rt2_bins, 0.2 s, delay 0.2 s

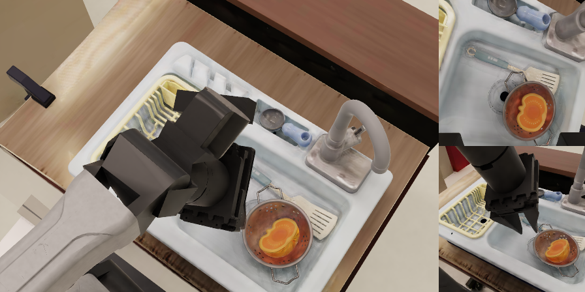R 181 -72 134, 41 -22 -89, 28 -89 35, 27. Camera 22 -169 850, 31 22 -93, 59 -81 0

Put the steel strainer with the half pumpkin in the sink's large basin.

1 128 128 128 128 128 128 162
